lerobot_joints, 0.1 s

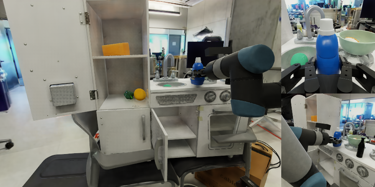R joints -197 -47 113 -231 -84 -2, 729 -56 320, 95 -18 -26, -19 -98 0, 42. Camera 203 403 406, 92 -30 -25, -32 -95 -4
{"j1.pos": -197.0, "j2.pos": -46.6, "j3.pos": 112.8, "j4.pos": -230.9, "j5.pos": -84.1, "j6.pos": -1.6, "grip.pos": 50}

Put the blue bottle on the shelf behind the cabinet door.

{"j1.pos": -197.0, "j2.pos": -49.2, "j3.pos": 113.3, "j4.pos": -229.1, "j5.pos": -84.1, "j6.pos": -1.6, "grip.pos": 3}
